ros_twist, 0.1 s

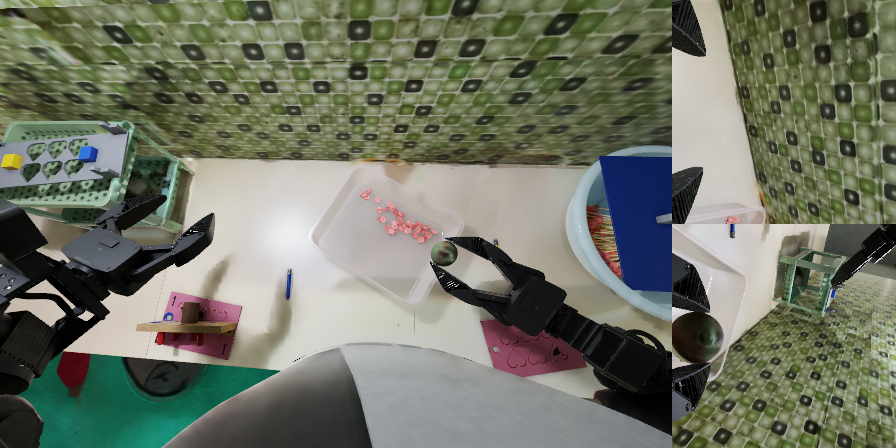R 216 -106 169, 52 84 -13, 83 -46 32, 44. L 273 318 222, 79 -27 -55, -30 -95 3, 92. Camera 144 44 607, 26 8 -96, 6 -100 -6

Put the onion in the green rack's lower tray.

right_twist: {linear: {x: 0.113, y: 0.269, z: 0.270}, angular: {x: 0.43, y: -0.69, z: 0.28}}
right_gripper: {position: 0.000}
left_twist: {linear: {x: 0.000, y: 0.000, z: 0.000}, angular: {x: 0.00, y: 0.00, z: 0.00}}
left_gripper: {position: 0.092}
